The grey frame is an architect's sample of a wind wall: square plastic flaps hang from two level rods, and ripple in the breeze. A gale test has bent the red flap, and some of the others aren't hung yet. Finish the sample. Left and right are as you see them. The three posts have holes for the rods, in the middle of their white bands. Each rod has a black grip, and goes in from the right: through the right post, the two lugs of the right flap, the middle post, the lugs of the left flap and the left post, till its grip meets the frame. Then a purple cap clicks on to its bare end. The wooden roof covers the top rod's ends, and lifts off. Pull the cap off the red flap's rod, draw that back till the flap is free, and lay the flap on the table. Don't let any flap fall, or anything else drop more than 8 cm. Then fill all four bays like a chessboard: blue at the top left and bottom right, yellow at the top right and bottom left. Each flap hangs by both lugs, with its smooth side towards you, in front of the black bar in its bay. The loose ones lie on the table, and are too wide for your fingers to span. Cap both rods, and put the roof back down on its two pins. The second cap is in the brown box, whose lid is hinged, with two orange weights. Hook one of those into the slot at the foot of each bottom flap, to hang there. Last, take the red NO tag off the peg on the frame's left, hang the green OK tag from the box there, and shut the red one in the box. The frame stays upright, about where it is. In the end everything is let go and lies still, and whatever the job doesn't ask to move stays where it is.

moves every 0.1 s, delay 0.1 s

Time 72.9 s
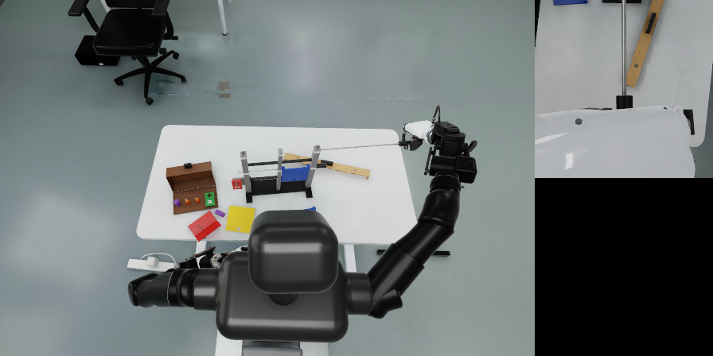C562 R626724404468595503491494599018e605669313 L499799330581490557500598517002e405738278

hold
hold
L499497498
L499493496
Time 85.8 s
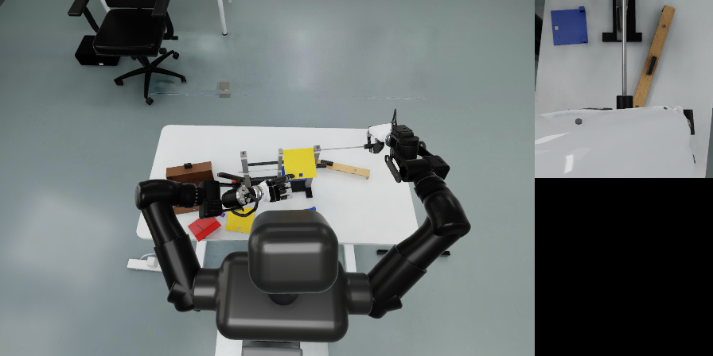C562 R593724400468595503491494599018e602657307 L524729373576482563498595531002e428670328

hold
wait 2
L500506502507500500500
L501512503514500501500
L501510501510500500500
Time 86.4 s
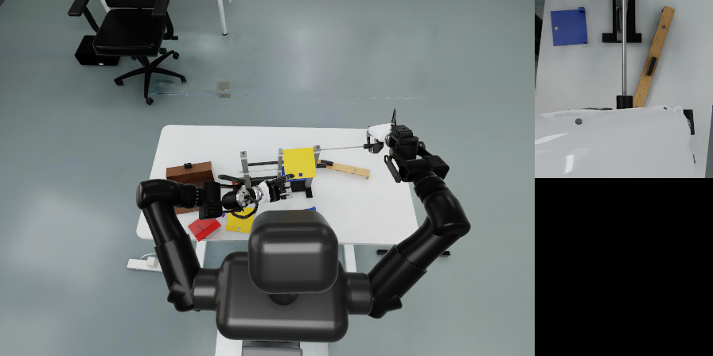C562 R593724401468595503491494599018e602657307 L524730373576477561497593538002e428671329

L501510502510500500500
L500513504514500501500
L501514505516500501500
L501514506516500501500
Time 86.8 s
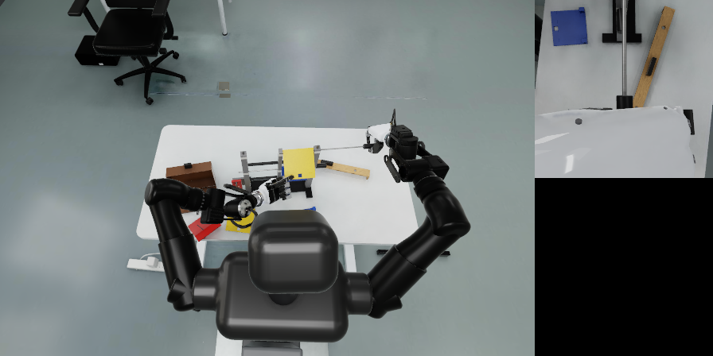C562 R593724401468595503491494599018e601657307 L523734375576467556496583555002e431677332

L501514507516500501500
L501513507515500501500e495539504
L501509504509500501500e488536501
L496510506507499500500
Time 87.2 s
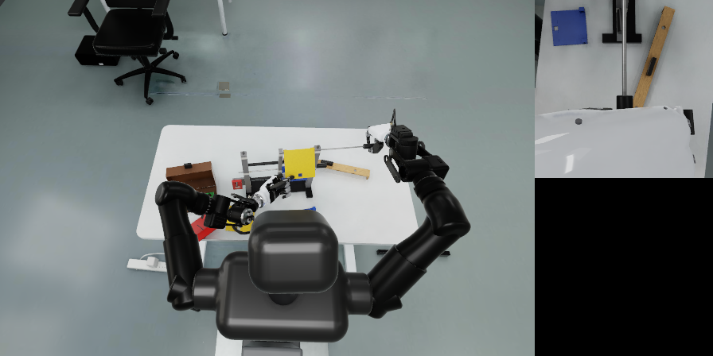C562 R593724401468595503491494599018e601657307 L524738378578457546495569573002e433689335

L496510508510499501500
L497510508510499500500e490536495
L497508505504499500500
L497505502
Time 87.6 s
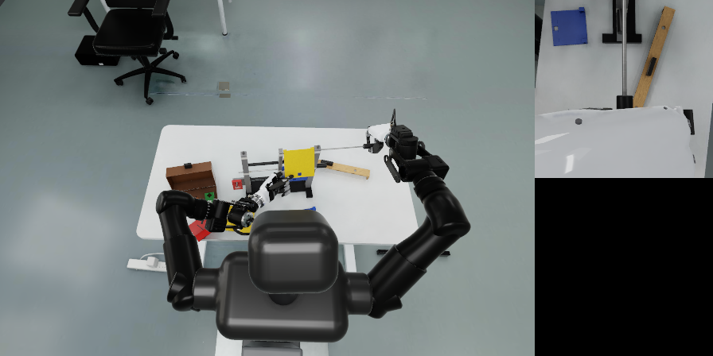C562 R592724401468595503491494599018e601657307 L524740380578452540495558581002e430700334

L498502501500499500528
L499502501500499500528
L499502501500499500517
L500501500500500500505
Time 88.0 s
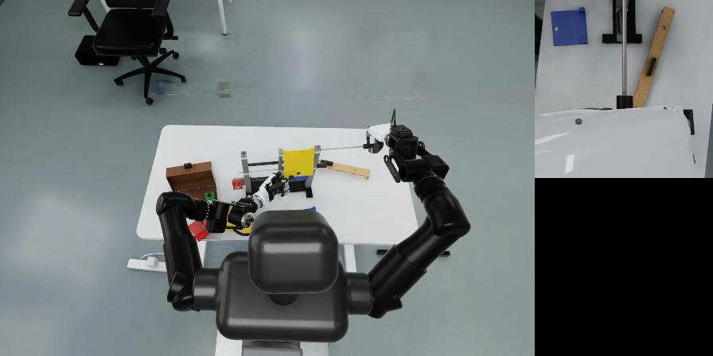C562 R592724401468595503491494599018e601657307 L523741380578452540494558581021e429702333

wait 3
L500502498
L500504495
L501506494
L501505494e493518494
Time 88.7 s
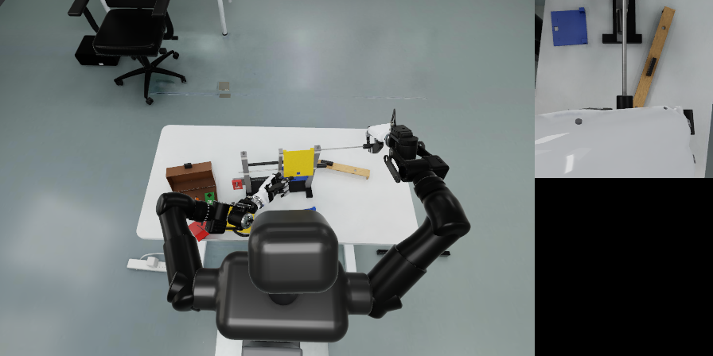C562 R592724401468595503491494599018e601657307 L523742380578452540494558581022e429703333

L501504494e491519493
L497510495
L499507496
L500499493499500500512
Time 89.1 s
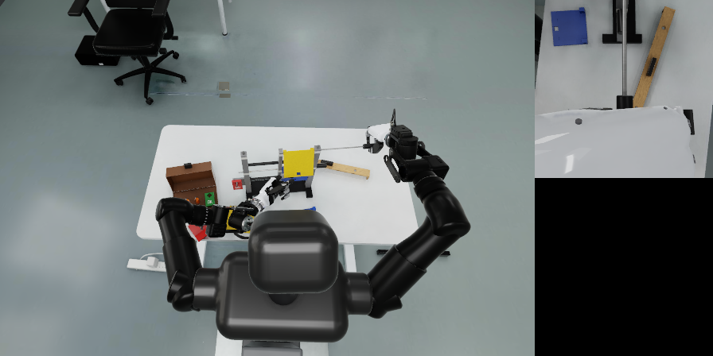C562 R592724401468595503491494599018e601657307 L523744378578452541494558581022e426709331

L501494488499500500512e491512493
L501493489500500500508e490515491
L497503493
L498503498
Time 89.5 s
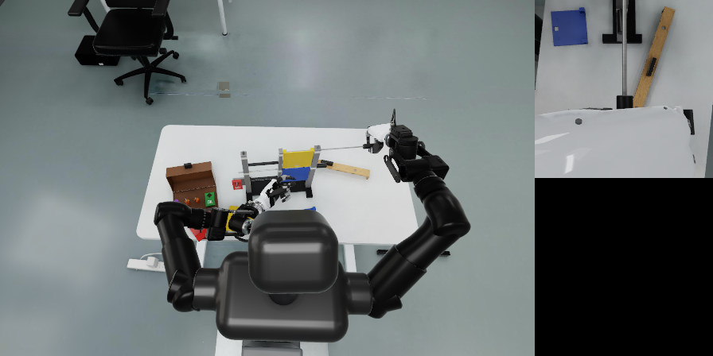C562 R592724401468595503491494599018e601657307 L524742374578452540494558581031e424712329

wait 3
R500501500
R500502500
hold
hold
R500501500500500500525
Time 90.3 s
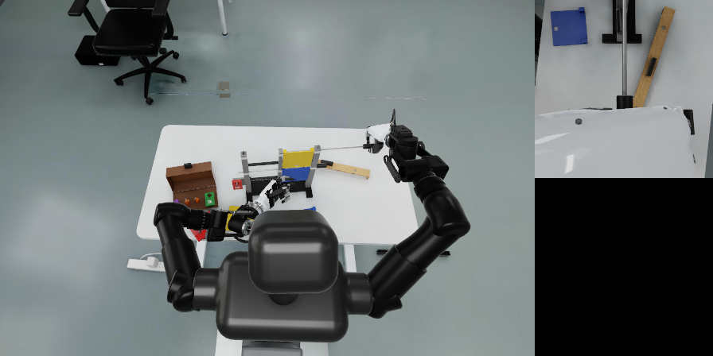C562 R592724401468595503491493599018e601657307 L524742374578452540494558581031e424712329

R500501500500500500525
R500501500500500500515
hold
hold
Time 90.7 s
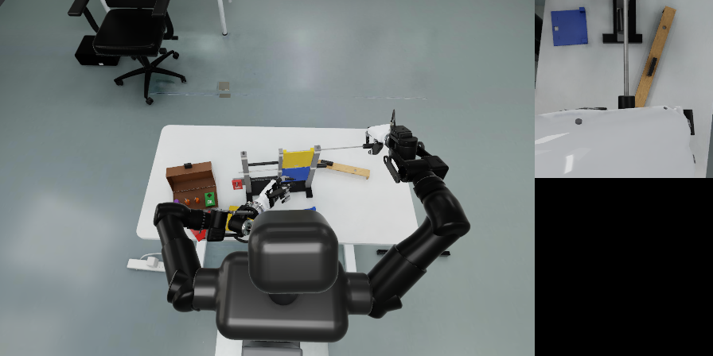C562 R592725400468595503491494599031e601657307 L524742374578452540494558581031e424712329

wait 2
R505485500
R510471500
R508475502
R503490501
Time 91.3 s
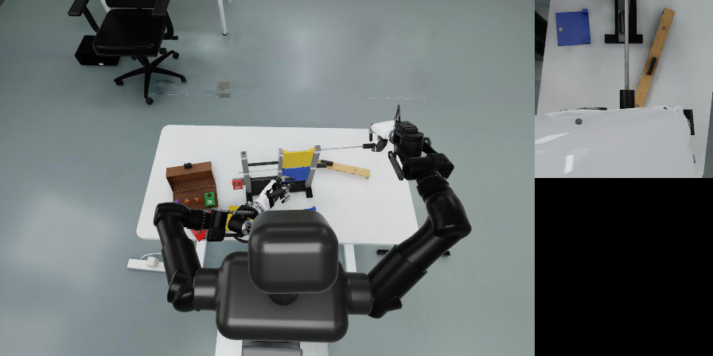C562 R594719400468595503491494599031e602656306 L524742374578452540494558581031e424712329

hold
hold
R497498494499498501500e502499496
R488495479496495503500e509496486
R477492461494491506500e516495473
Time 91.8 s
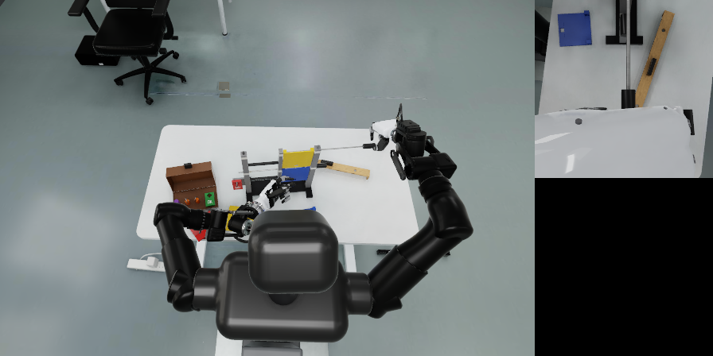C562 R593718397466594499488497599031e604655302 L524742374578452540494558581031e424712329

R467488449494487509500e522496463
R463487445495485509500e523500461
R466488451497486507500e521504466
R477491467499490504500e514505478
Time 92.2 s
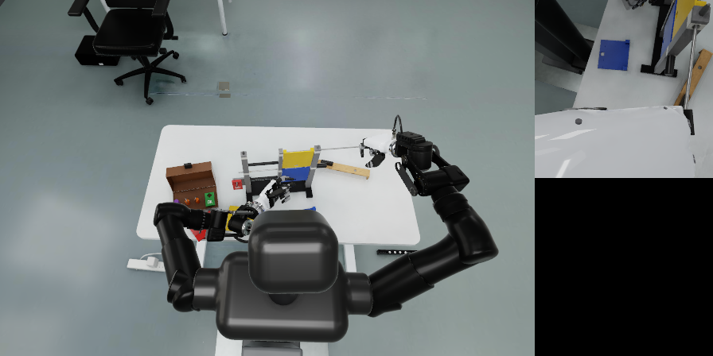C562 R579714375459590484469503595031e610654291 L524742374578452540494558581031e424712329

R490495487501496502500e506503490
R498498497
hold
hold
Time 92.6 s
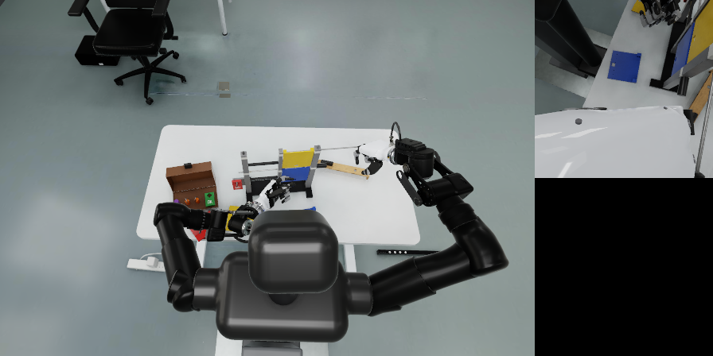C562 R577713372458589483465502594031e613655288 L524742374578452540494558581031e424712329

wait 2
R500503502500499499500e498499503
R499515505499498497500e496500509
R498531508498497495500e494501517
R496548509498495494500e491503525
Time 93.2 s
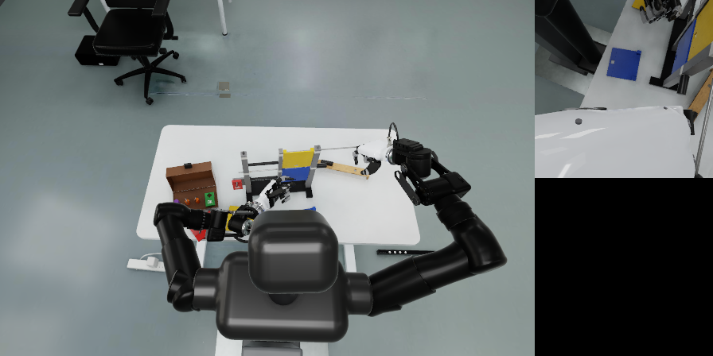C562 R577719374461591482464503593031e611656291 L524742374578452540494558581031e424712329

R491563505496491493500e489506532
R486576498494488493500e487512538
R479584489494485494500e487519541
R473589476493483497500e487525541
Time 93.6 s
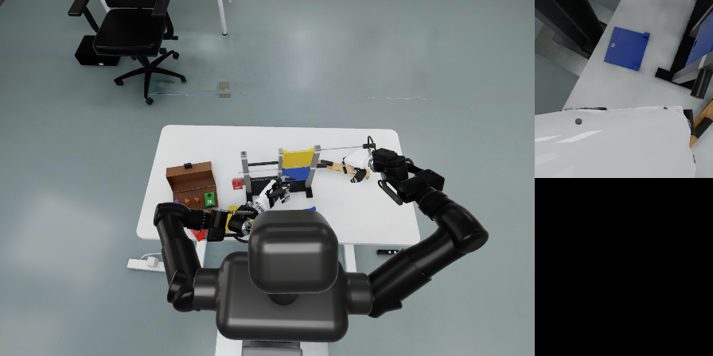C562 R572746375474593475450509586031e607661304 L524742374578452540494558581031e424712329

R466589463491481501500e487532540
R462585452490480504500e487537537
R459575445490481507500e489540532
R459562441490484509500e490539525
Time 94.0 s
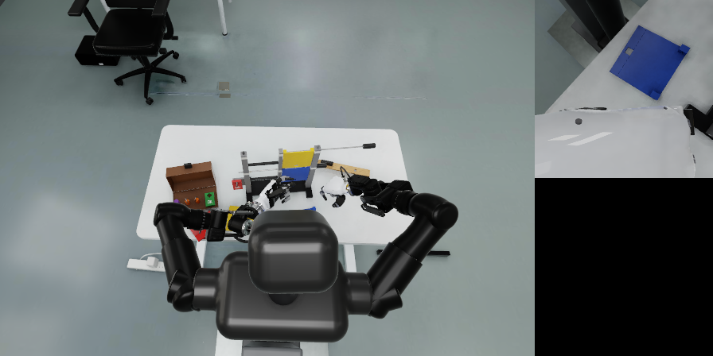C562 R557778359478589459428514568031e602673317 L524742374578452540494558581031e424712329

R464547445491487510500e492535519
R471532454493490509500e494528512
R483519471495494505500e496518507
R492508486497498502500e498508503
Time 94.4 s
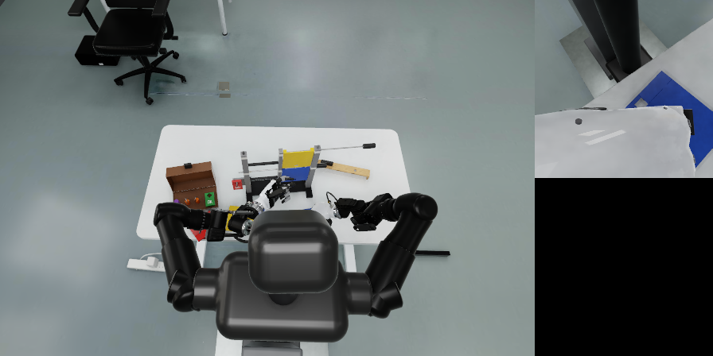C562 R547791343475582449418511557031e600683323 L524742374578452540494558581031e424712329

R497502497
hold
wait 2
R500509500
R501517500
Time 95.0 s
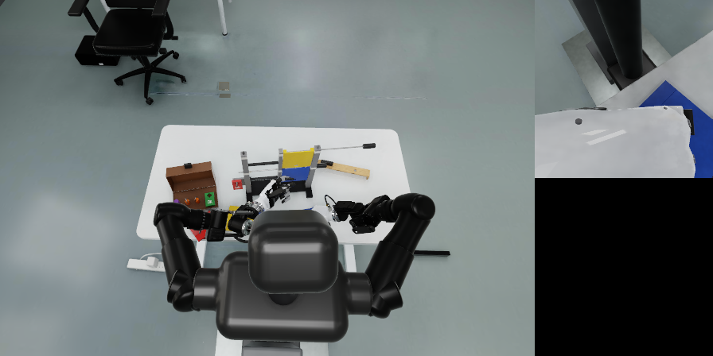C562 R546793341475581448418510556031e599686324 L524742374578452540494558581031e424712329

R502516498
R501510496
R503504487
R506503477
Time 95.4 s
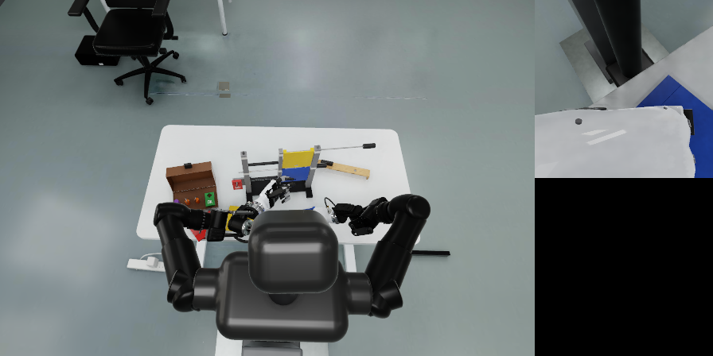C562 R546797340474582449418509556031e599689325 L524742374578452540494558581031e424712329

R509502470
R510502470
R510504472
R500500500500500500500
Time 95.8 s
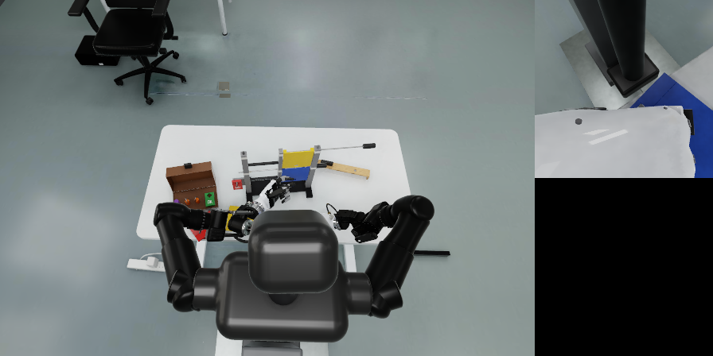C562 R547797334474582449417509556031e601688324 L524742374578452540494558581031e424712329

R500500500500500500500
R502501505504499499500
R503501493
R502501498
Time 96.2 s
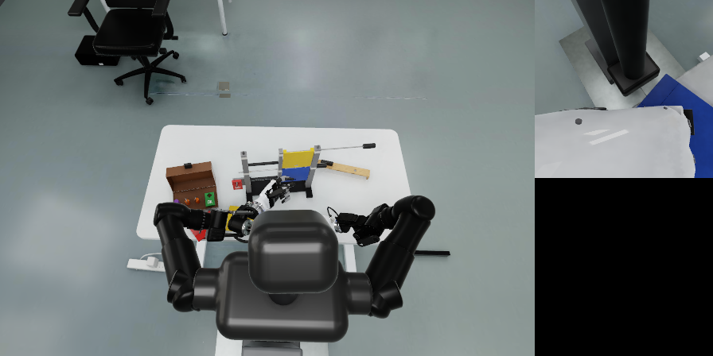C562 R547797333474582450417508555031e601688323 L524742374578452540494558581031e424712329

R502501498
R502501499
R502501499
R502501499
R502501499
R502501495
R503501491
R502501489
R502501489
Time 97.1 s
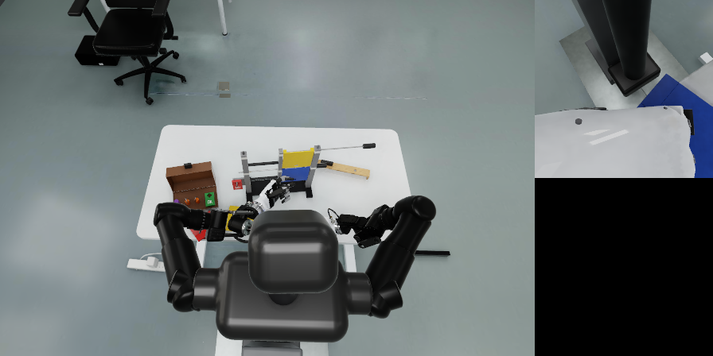C562 R548797331474583450417508555031e602688323 L524742374578452540494558581031e424712329

R502502488e511505493
R502503488e512506492
R502503489
R501502490
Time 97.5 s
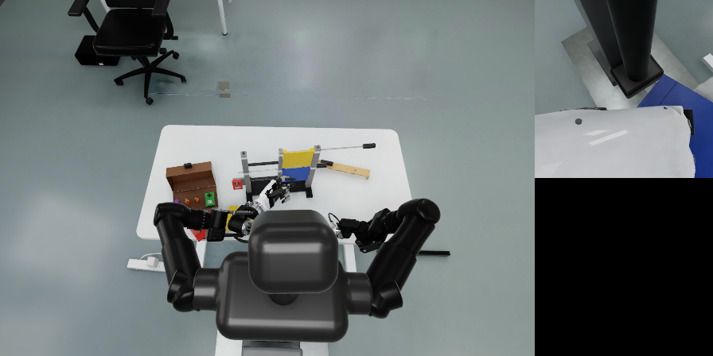C562 R548797327475583450417508555031e605689321 L524742374578452540494558581031e424712329

R500485494
R500468497
R499475502e511482487
R499490504e507495493
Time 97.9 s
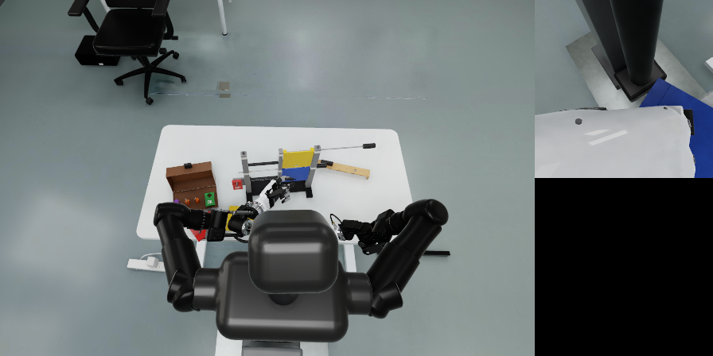C562 R549791324475582449417509555031e607685319 L524742374578452540494558581031e424712329

R500499502
hold
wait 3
R499499496495507501500
R499499492490513503500
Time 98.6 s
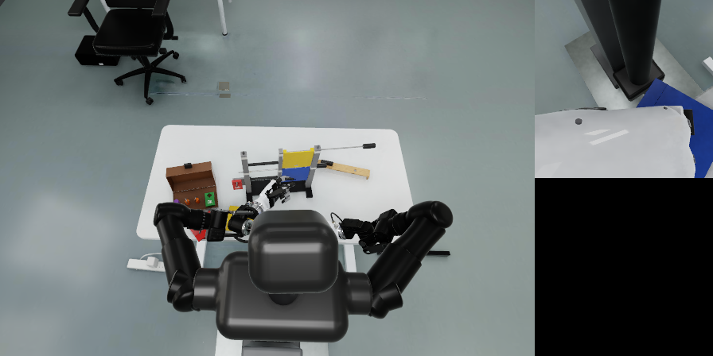C562 R549790324474582449418509557031e609684317 L524742374578452540494558581031e424712329

R500499489489515503500
R500499489489515503500
R499499488488515503500
R500499488488515503500
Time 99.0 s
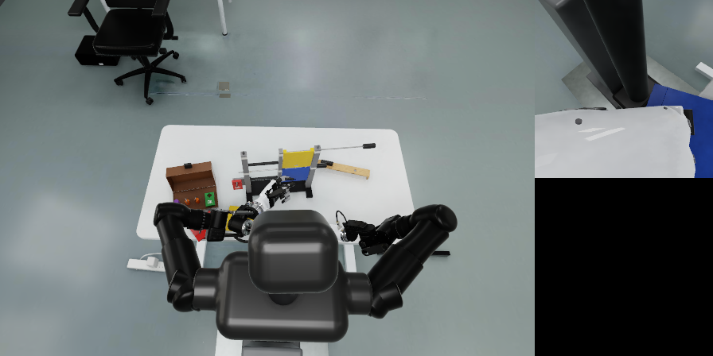C562 R548789321459572444432516571031e612685315 L524742374578452540494558581031e424712329

R500499489488515503500
R499499489488515503500
R499499489489515503500
R499499488489515503500
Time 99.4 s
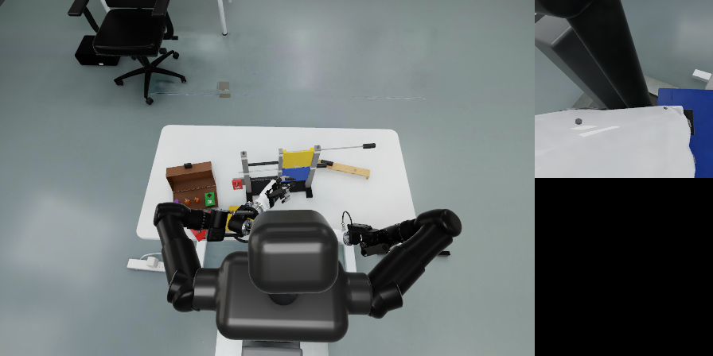C562 R548789316442559444450528582031e615687311 L524742374578452540494558581031e424712329

R500499488488515503500
R500499488488515503500
R500499489488515503500
R499499488488515503500
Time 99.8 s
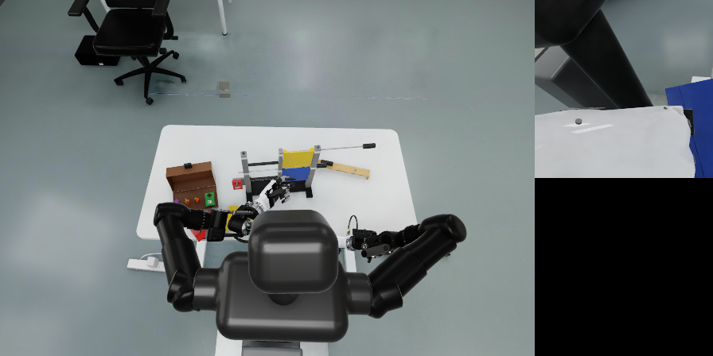C562 R548788312429549449465539585031e617688308 L524742374578452540494558581031e424712329

R499499488489515503500
R499499488489515504500
R500499489488515504500
R500499489488515503500
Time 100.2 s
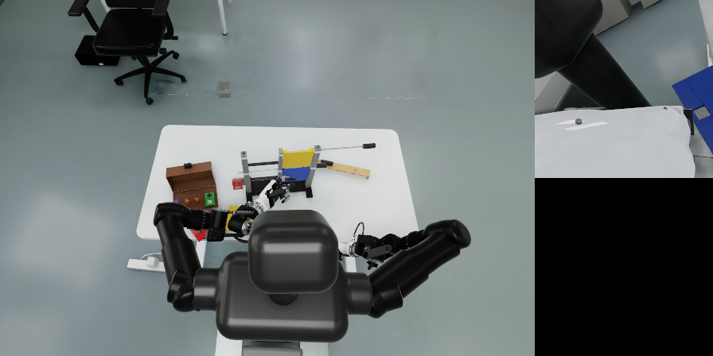C562 R548788308417537458482552583031e620690305 L524742374578452540494558581031e424712329

R499499489488515503500
R499499489488515503500
R500500489489515503500
R499499490489516503500
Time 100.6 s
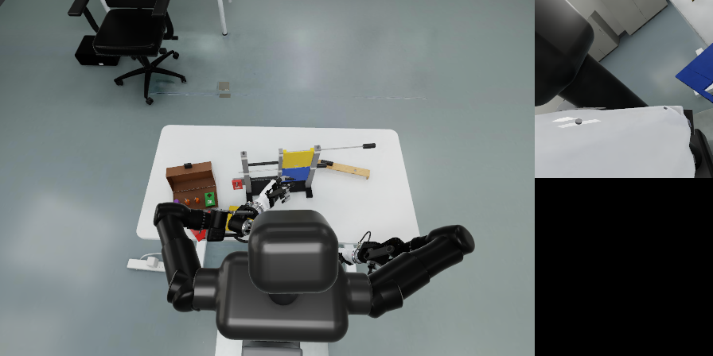C562 R548788304408528472497566575031e622691302 L524742374578452540494558581031e424712329

R499500492489516504500
R498500493489515505500
R498502495489516505500
R498503497490516504500
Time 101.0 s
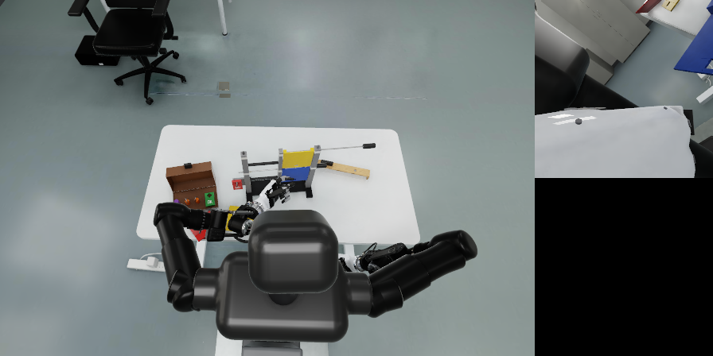C562 R547787302402519491509577563031e624693299 L524742374578452540494558581031e424712329

R498504499491516505500
R498504501491516506500
R497505502491516506500
R496505504492516506500
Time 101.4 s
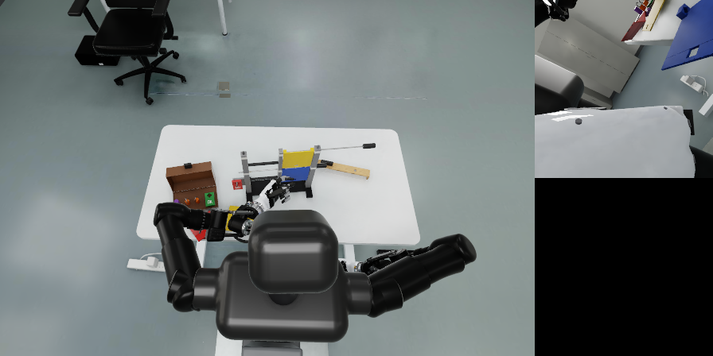C562 R546789303402512513517585549031e625697297 L524742374578452540494558581032e424712329

R495505505493516507500
R494506506493516507500
R494507507493516507500
R494506508493516507500
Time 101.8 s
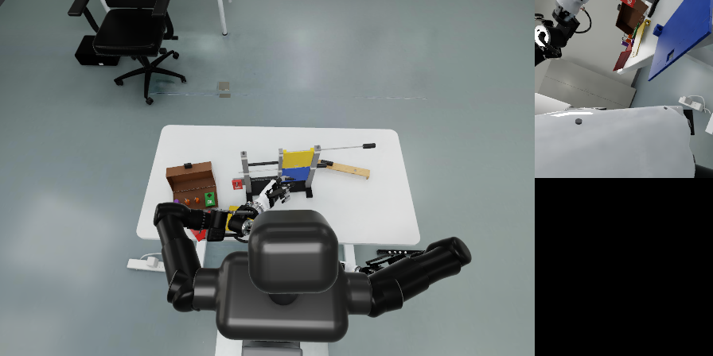C562 R544791307408504538519592535031e625704296 L524742374578452540494558581032e424712329

R494507508493516507500
R493506508493516507500
R493506507493516508500
R493506507493516508500
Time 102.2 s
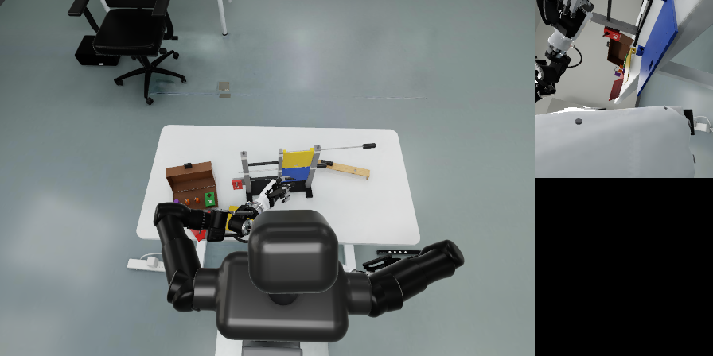C562 R543793312418501557517596523031e624710296 L524742374578452540494558581032e424712329

R494507508493516507500
R493506508493516507500
R494504504496509505500
R494503503497508504500e500512489
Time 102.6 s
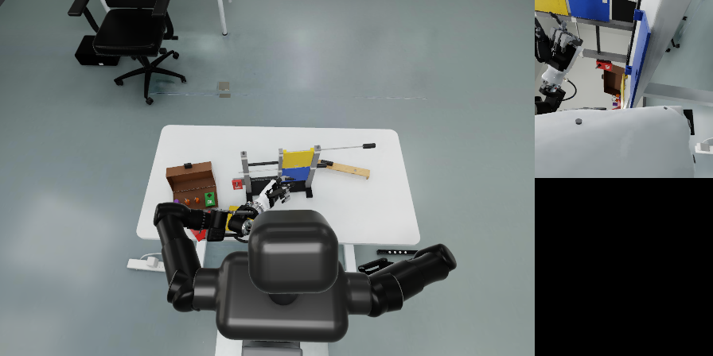C562 R541795316433500574511599511031e622716294 L524742374578452540494558581032e424712329

R496504506496510504500e500513487
R496505502495510505500
R497503501497505503500
R497502502497505503500
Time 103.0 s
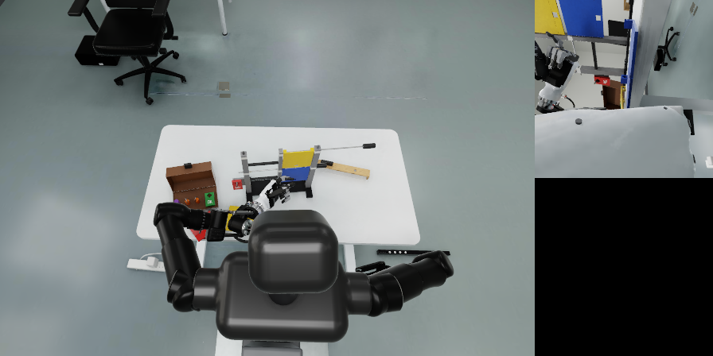C562 R540796318442500582507600505031e622721291 L524742374578452540494558581032e424712329

R497503505497508503500
R495503505497509504500e498513488
R495502503497508504500e499511486
R498503499497504502500
